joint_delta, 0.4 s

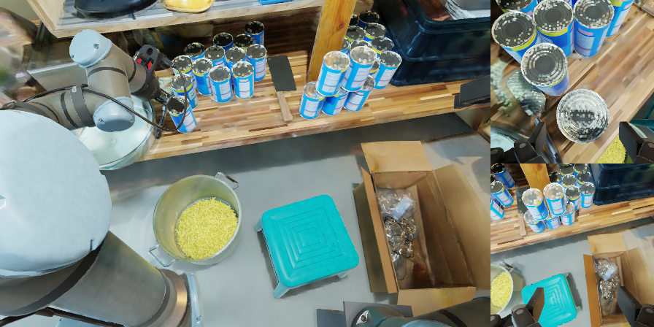R joints -73 -55 -112 -78 84 16, 376 -359 415, 45 1 -89, -2 -100 -2, 87. L joints -71 -102 -116 -38 73 49, 599 280 135, 34 -23 -91, -54 -84 0, 87. Camera 80 -4 763, 45 6 -89, 6 -100 -4

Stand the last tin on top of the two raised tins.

R500500500500500500501 L493483495523502493501
